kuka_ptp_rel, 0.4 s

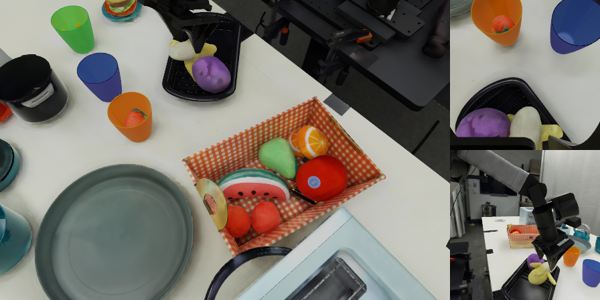R joints -26 121 95 -40 -16 -28, 426 -179 87, 46 8 -89, 9 -99 -4, 62. Camera 698 233 556, -31 -34 -89, -75 66 1

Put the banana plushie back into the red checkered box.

PTP_REL {A1 0.16, A2 1.24, A3 -0.89, A4 2.14, A5 0.07, A6 0.41}
GRIP(61.5)
